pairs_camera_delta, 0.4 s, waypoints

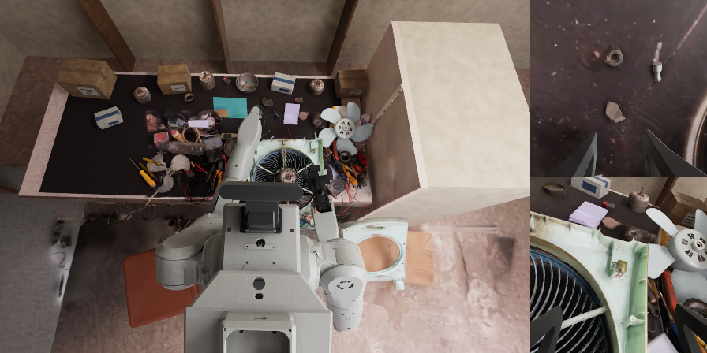R 240 -48 1251, 0 -78 63, 96 -18 -22, 89. L -17 -234 1399, 10 24 97, 56 79 -26, 36. Camera 1304, 1 -32 -95

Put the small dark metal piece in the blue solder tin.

R: position x=+1 y=-2 z=-2 grip=-1 | L: position x=-1 y=-1 z=+11 rotation rx=-0.4 ry=-0.4 rz=-0.6 grip=+2
